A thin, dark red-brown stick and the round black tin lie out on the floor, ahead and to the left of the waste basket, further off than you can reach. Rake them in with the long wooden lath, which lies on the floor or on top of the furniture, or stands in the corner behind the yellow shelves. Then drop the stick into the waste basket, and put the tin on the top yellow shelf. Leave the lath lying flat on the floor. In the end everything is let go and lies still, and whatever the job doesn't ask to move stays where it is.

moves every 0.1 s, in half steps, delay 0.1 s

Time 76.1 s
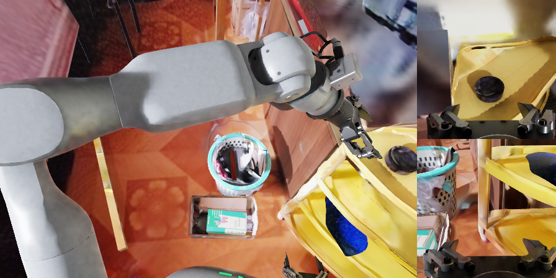C560 R579754284508556583599501490097e566682136 L588625321579561494493500400087e444570295

L478488504e489476472
L481492502e496470469
L484494503
L487494501
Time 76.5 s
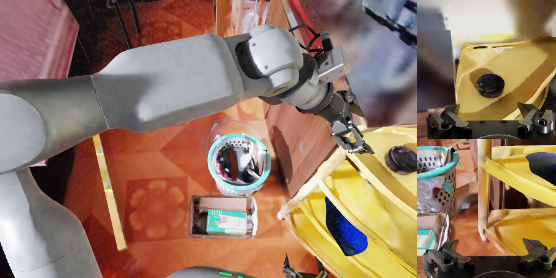C560 R579754284508556583599501490097e566682136 L583622322579561495493500400087e441566291

L487492501
L486492502e498480477
L488494503e503476474
L495498503
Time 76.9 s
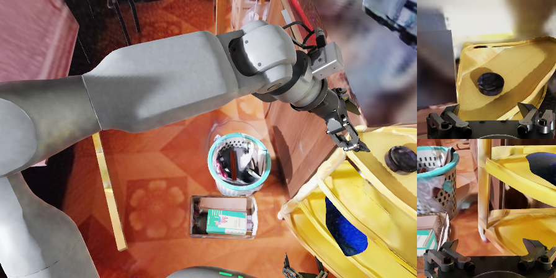C560 R579754284508556583599501490097e566682136 L581621322579561494493500400087e440565289

hold
hold
hold
hold
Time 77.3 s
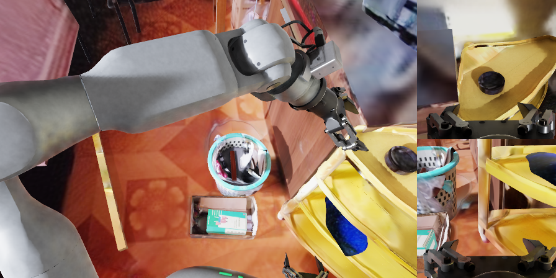C560 R579754284508556583599501490097e566682136 L580621322579561495493500400087e440563287

hold
hold
hold
hold
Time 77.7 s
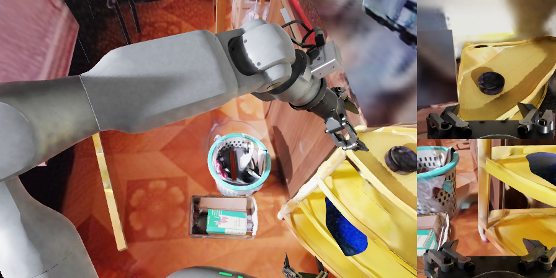C560 R579754284508556583599501490097e566682136 L580621322579561495493500400087e440563287

hold
hold
hold
hold
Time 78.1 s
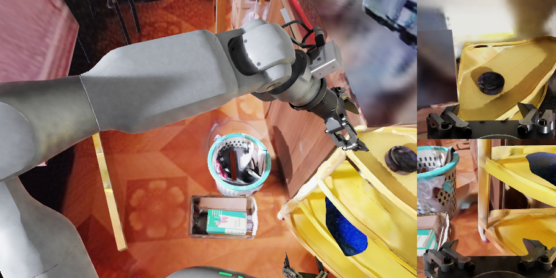C560 R579754284508556583599501490097e566682136 L580621322579561495493500400087e440563287

hold
hold
hold
hold
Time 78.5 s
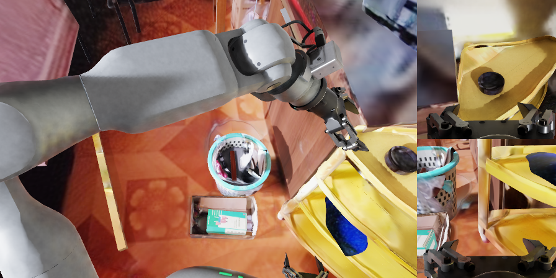C560 R579754284508556583599501490097e566682136 L580621322579561495493500400087e440563287

done
